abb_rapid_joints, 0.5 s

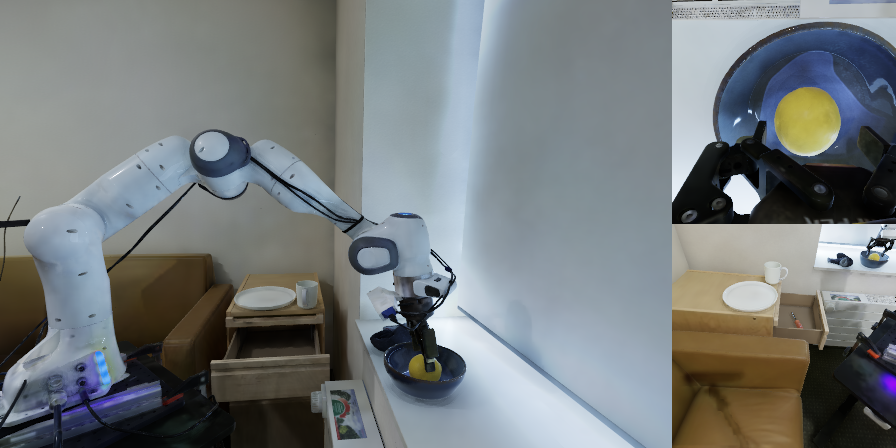R joints -25 53 -29 -84 32 139 -18, 503 -561 301, 10 -12 -99, 75 67 -1, 90. Camera -190 -855 713, 77 62 -13, 63 -78 1
MoveAbsJ [-25.2,53.2,-28.6,-84.2,31.9,138.8,-18.1], vmax, fine, tool0;
g_MoveTo 89.6;

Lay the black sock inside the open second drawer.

MoveAbsJ [-27.5,43.6,-23.7,-84.8,27.2,130.9,-43.2], vmax, fine, tool0;
g_MoveTo 89.5;
